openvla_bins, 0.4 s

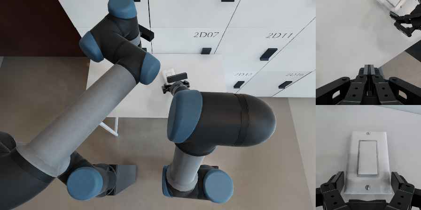R 78 -114 988, -16 -34 93, 97 -25 7, 67. L -92 -159 768, 2 40 92, 80 54 -26, 1. Camera 960, -1 -32 -95

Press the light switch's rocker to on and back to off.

124 126 125 127 121 106 83 116 132 114 130 127 131 1
